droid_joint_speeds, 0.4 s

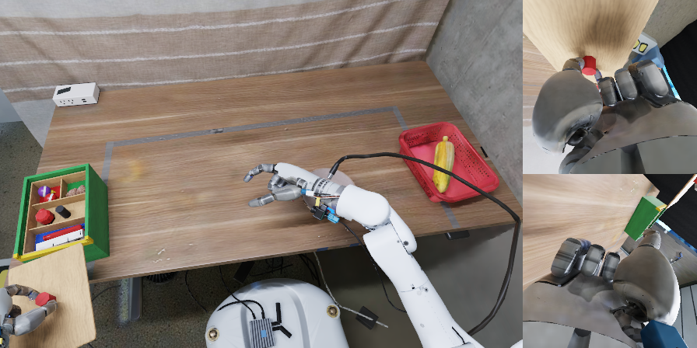R joints -68 -13 -12 -127 -21 -22 39, 444 40 175, -12 87 -48, -97 1 26, 70, tips -59 -123 235, -55 -206 235, -20 -142 134, 1 -143 131, 21 -149 124. L joints 111 9 -45 -152 42 28 -37, 277 497 168, 22 -12 -97, 50 87 1, 24, tips -64 149 218, -64 182 219, -32 149 122, -11 150 120, 9 156 113. Camera 68 86 850, 53 -10 -84, -18 -98 0

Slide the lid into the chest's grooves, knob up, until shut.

[0.00, 0.00, 0.00, 0.00, 0.00, 0.00, 0.00, 0.24, 0.000, 0.000, 0.000, 0.000, 0.000, 0.000, 0.000, 0.000, 0.000, 0.000, 0.000, 0.000, 0.000, 0.000, 0.000, 0.03, -0.05, 0.00, 0.07, -0.03, -0.11, 0.09, 1.00, 0.000, 0.000, 0.000, 0.000, 0.000, 0.000, 0.000, 0.000, 0.000, 0.000, 0.000, 0.000, 0.000, 0.000, 0.000]
